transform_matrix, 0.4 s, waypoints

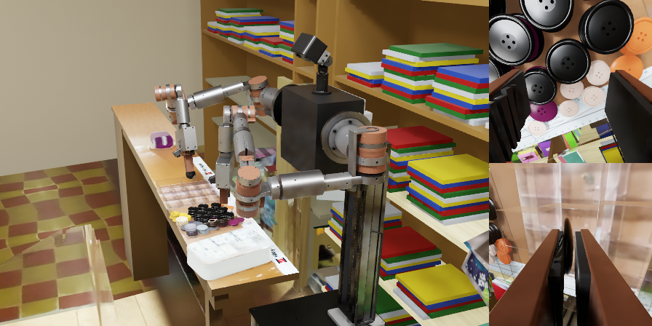R 414 -132 100, 0 36 -93, 1 -93 -36, 5. L 353 101 73, 2 -3 -100, -43 -90 2, 44. Camera 854 1680 797, -32 -88 -34, -94 34 0
right matrix: 1.000 0.013 -0.002 0.414 0.013 -0.932 0.363 -0.132 0.002 -0.363 -0.932 0.100; gripper: 0.005
left matrix: 0.903 -0.429 0.023 0.353 -0.428 -0.903 -0.028 0.101 0.033 0.016 -0.999 0.073; gripper: 0.044

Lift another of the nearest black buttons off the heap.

right matrix: 1.000 0.018 0.001 0.412 0.017 -0.938 0.347 -0.130 0.007 -0.347 -0.938 0.095; gripper: 0.001
left matrix: 0.915 -0.404 0.005 0.353 -0.404 -0.915 -0.010 0.101 0.009 0.007 -1.000 0.067; gripper: 0.043
